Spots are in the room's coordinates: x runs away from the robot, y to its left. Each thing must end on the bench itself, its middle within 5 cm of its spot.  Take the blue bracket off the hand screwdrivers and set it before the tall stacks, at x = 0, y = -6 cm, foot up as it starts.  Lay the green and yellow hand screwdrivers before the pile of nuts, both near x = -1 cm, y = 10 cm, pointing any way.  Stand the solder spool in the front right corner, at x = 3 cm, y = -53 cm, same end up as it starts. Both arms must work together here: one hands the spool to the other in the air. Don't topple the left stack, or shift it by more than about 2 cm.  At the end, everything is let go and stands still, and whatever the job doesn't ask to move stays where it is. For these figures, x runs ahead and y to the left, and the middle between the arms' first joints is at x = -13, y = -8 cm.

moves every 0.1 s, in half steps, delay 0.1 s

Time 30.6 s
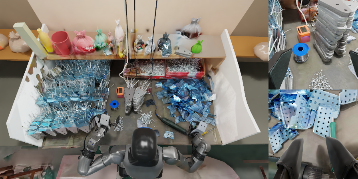C562 R605774322513570570583531454031e585761262 L469745336536533587593496463082e437740259

R566498428489536494500e494492471
R539498452493522495500e497494480
R519498475495510497500e496496488
R506500489
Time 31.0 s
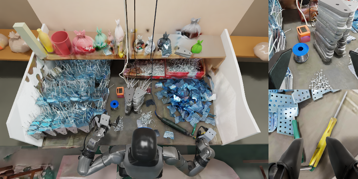C562 R616774312529573563572527436032e584760257 L469745336536533587593496463082e437740259

R501500494
R499500496
R499500496
R499500496
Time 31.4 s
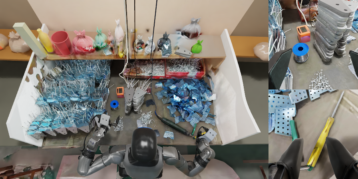C562 R616774312529573562571527435032e584760257 L469745336536533587593496463082e437740259

R499500496
R499500496
R499500496
R499500496
R499500496
R499500496
R501500496
R499500496
R501500496
R501500496
R501500494
R501500494
R501500496
R499500496
R501500494
R499500496
R499500496
R499500496
R499500496
R499500496
hold
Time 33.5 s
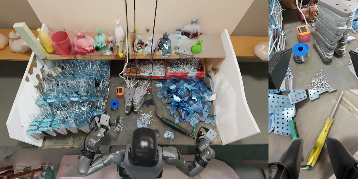C562 R616774311530573562571526435032e584760257 L469745336536533587593496463082e437740259

hold
R500512498498512498500
R502524498498526498500
R500530500500534500500
R500530502500534500500e476526502
